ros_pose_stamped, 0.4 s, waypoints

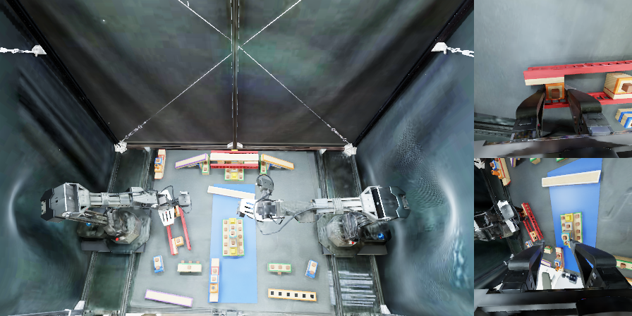R 22 -39 240, 19 48 -86, -10 -86 -50, 45. L 76 278 24, 4 -15 -99, -96 -30 0, 31. Camera -248 -11 1233, 45 0 -89, 1 -100 1
right_pose: {position: {x: 0.0217, y: -0.0386, z: 0.2397}, orientation: {x: -0.961, y: 0.074, z: -0.079, w: 0.254}}
right_gripper: {position: 0.0451}
left_pose: {position: {x: 0.0755, y: 0.2777, z: 0.0241}, orientation: {x: 0.802, y: -0.592, z: 0.062, w: 0.048}}
left_gripper: {position: 0.0311}

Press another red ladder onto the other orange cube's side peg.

right_pose: {position: {x: 0.0219, y: -0.0386, z: 0.2397}, orientation: {x: -0.961, y: 0.075, z: -0.079, w: 0.254}}
right_gripper: {position: 0.0454}
left_pose: {position: {x: 0.0755, y: 0.2774, z: 0.0190}, orientation: {x: 0.803, y: -0.591, z: 0.063, w: 0.048}}
left_gripper: {position: 0.0000}
